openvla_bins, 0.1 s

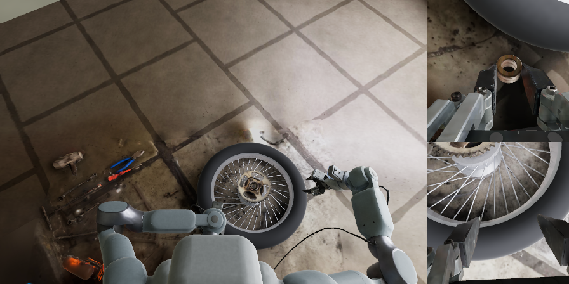R 434 203 1360, -45 21 87, 41 -81 41, 61. L 3 416 1316, 1 43 90, 98 19 -10, 24. Camera 1541, 0 -45 -89

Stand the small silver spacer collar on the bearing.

128 128 128 128 128 128 155 143 111 134 148 143 137 32
